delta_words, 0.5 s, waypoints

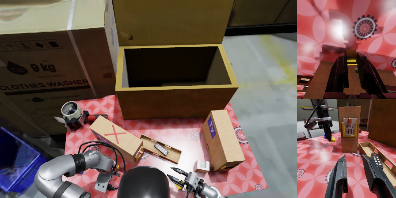R 91 807 163, -88 1 48, 48 0 88, 27. L -160 853 181, 3 100 8, -94 0 33, 16. Camera 899, 0 83 55, 100 0 0

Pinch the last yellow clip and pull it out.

R left 58 up 25 away 30 tipaway 5 cw 2 tipleft 10 close 1 L right 11 down 7 near 7 tipnear 4 ccw 4 tipleft 2 close 16
